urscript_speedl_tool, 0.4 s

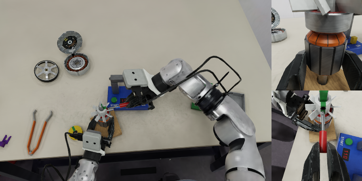R -20 547 272, -75 62 -22, -27 1 96, 10. L -95 616 255, 24 0 97, 97 2 -24, 44. Camera 687, 0 87 50, 100 0 0

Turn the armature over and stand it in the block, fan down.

speedl(in_tool([0.014, -0.003, 0.019, 0.01, 0.03, 0.00]), a=5) # right
rq_move(255) # right
speedl(in_tool([0.000, 0.000, 0.000, 0.00, 0.00, 0.00]), a=5) # left
rq_move(255) # left
